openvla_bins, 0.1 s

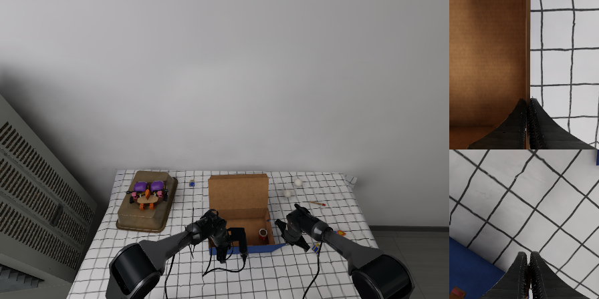R 256 365 835, 7 66 75, 66 53 -53, 3. L 4 379 809, 16 67 72, 4 73 -68, 3. Camera 936, 0 -69 -73

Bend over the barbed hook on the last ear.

128 128 128 128 128 128 0 128 128 128 128 128 128 0
